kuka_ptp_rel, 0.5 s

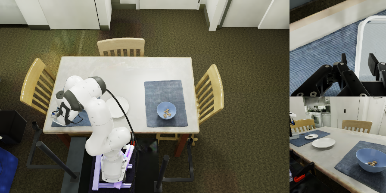R joints 24 17 22 -146 -17 169 79, 295 373 55, 4 13 -99, 32 94 13, 40. Camera -462 -212 1563, 54 1 -84, 4 -100 1

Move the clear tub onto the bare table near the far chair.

PTP_REL {A1 1.48, A2 1.21, A3 -1.60, A4 0.45, A5 -0.82, A6 0.88, A7 0.70}
GRIP(40.1)
